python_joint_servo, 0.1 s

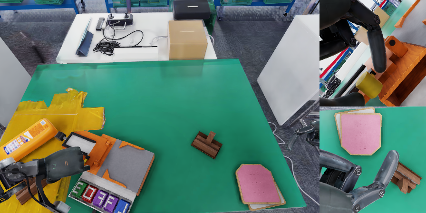R joints -26 -79 18 -104 -46 57 14, 291 -343 354, -47 53 -70, 88 31 -35, 62, tips 90 120 71, 58 148 148, 33 95 74, 11 104 76, -11 113 68. L joints -40 45 -71 -80 -71 15 -24, 371 249 75, 42 -8 -90, 4 100 -7, 26, tips 47 -127 88, 4 -131 147, -10 -96 73, -31 -98 75, -50 -97 68. Camera 153 -23 734, 59 -2 -81, -2 -100 1
right.servo_j([-0.453, -1.380, 0.312, -1.823, -0.804, 0.993, 0.250])
right.gripper.move(0.062)
right.move_thumb(0.090, 0.120, 0.071)
right.move_index(0.058, 0.148, 0.148)
right.move_middle(0.033, 0.095, 0.074)
right.move_ring(0.011, 0.104, 0.076)
right.move_little(-0.011, 0.113, 0.068)
left.servo_j([-0.697, 0.790, -1.239, -1.403, -1.240, 0.270, -0.422])
left.gripper.move(0.026)
left.move_thumb(0.047, -0.127, 0.088)
left.move_index(0.004, -0.131, 0.147)
left.move_middle(-0.010, -0.096, 0.073)
left.move_ring(-0.031, -0.098, 0.075)
left.move_little(-0.050, -0.097, 0.068)

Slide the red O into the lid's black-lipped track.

right.gripper.move(0.061)
right.move_thumb(0.091, 0.120, 0.071)
left.servo_j([-0.710, 0.833, -1.230, -1.498, -1.215, 0.204, -0.423])
left.gripper.move(0.030)
